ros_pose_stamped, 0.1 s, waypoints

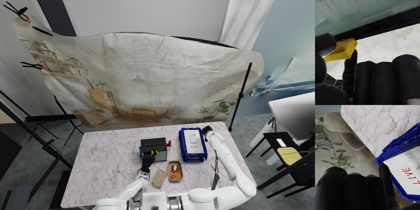R 534 -488 243, -1 -20 -98, -100 8 0, 61, tips -36 -116 203, -23 -193 201, -30 -137 94, -13 -136 82, 2 -128 80. L 433 -8 221, 76 -49 -43, 50 1 87, 27, tips -32 150 185, -23 175 182, -29 139 86, -18 136 76, 1 131 70. Camera -122 -17 1337, 70 -4 -71, -8 -100 -2
right_pose: {position: {x: 0.5340, y: -0.4883, z: 0.2432}, orientation: {x: 0.676, y: -0.730, z: 0.069, w: 0.073}}
right_gripper: {position: 0.0609}
right_thumb: {thumb_x: -0.0361, thumb_y: -0.1157, thumb_z: 0.2033}
right_index: {index_x: -0.0226, index_y: -0.1934, index_z: 0.2013}
right_middle: {middle_x: -0.0297, middle_y: -0.1372, middle_z: 0.0943}
right_ring: {ring_x: -0.0133, ring_y: -0.1363, ring_z: 0.0824}
right_little: {little_x: 0.0019, little_y: -0.1282, little_z: 0.0802}
left_pose: {position: {x: 0.4330, y: -0.0082, z: 0.2213}, orientation: {x: 0.677, y: 0.507, z: 0.187, w: 0.500}}
left_gripper: {position: 0.0267}
left_thumb: {thumb_x: -0.0323, thumb_y: 0.1498, thumb_z: 0.1852}
left_index: {index_x: -0.0226, index_y: 0.1746, index_z: 0.1817}
left_middle: {middle_x: -0.0290, middle_y: 0.1391, middle_z: 0.0857}
left_ring: {ring_x: -0.0180, ring_y: 0.1363, ring_z: 0.0759}
left_little: {little_x: 0.0008, little_y: 0.1306, little_z: 0.0696}

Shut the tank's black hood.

right_pose: {position: {x: 0.5338, y: -0.4887, z: 0.2431}, orientation: {x: 0.680, y: -0.727, z: 0.068, w: 0.074}}
right_gripper: {position: 0.0640}
right_thumb: {thumb_x: -0.0350, thumb_y: -0.1165, thumb_z: 0.2032}
right_index: {index_x: -0.0216, index_y: -0.1922, index_z: 0.2010}
right_little: {little_x: 0.0019, little_y: -0.1283, little_z: 0.0801}
left_pose: {position: {x: 0.3847, y: 0.0334, z: 0.2223}, orientation: {x: 0.679, y: 0.505, z: 0.189, w: 0.499}}
left_gripper: {position: 0.0297}
left_thumb: {thumb_x: -0.0316, thumb_y: 0.1503, thumb_z: 0.1849}
left_index: {index_x: -0.0218, index_y: 0.1732, index_z: 0.1810}
left_little: {little_x: 0.0009, little_y: 0.1305, little_z: 0.0697}
